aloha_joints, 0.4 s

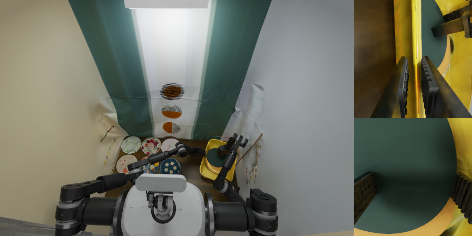R joints 131 -96 -58 -76 -22 112 -46, 515 -418 27, -2 7 -100, 27 -96 -7, 72. L joints -120 -115 156 -59 -31 50 -49, 484 -245 74, 9 -70 -71, -29 -70 66, 12. Camera -109 -58 1276, 63 3 -77, 4 -100 -1
[-2.099, -2.014, 2.726, -1.026, -0.546, 0.875, -0.859, 0.15, 2.287, -1.667, -1.013, -1.325, -0.390, 1.953, -0.798, 0.91]

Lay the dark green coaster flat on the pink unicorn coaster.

[-2.095, -2.014, 2.724, -1.026, -0.541, 0.880, -0.856, 0.00, 2.287, -1.666, -1.014, -1.325, -0.391, 1.953, -0.797, 0.81]
